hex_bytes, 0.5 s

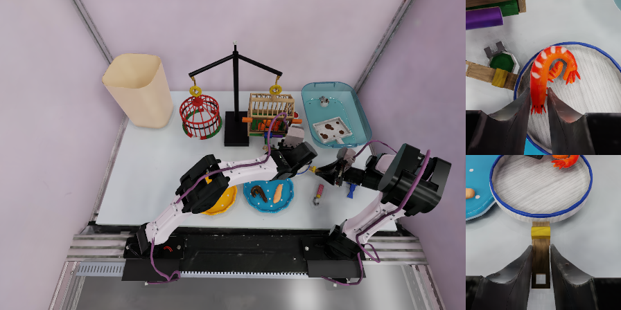R 313 793 395, -84 26 48, 50 0 87, 17. L 187 776 460, 21 56 80, 97 0 -25, 16. Camera 849, -2 86 51, 100 3 0

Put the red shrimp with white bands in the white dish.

7FE8067FE7FF7FC7F8FFF7CD8267C87F57FB822FFF
